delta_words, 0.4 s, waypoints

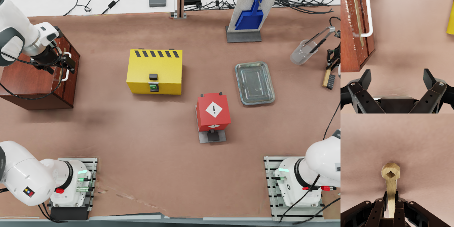R 831 1018 596, -22 87 -45, 91 2 -42, 18. L -483 734 438, 0 100 0, 100 0 0, 88. Camera 1038, -4 95 32, 100 5 0

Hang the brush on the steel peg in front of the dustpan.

R left 25 up 158 near 44 tipaway 2 ccw 2 tipright 1 close 18 L right 0 open 1
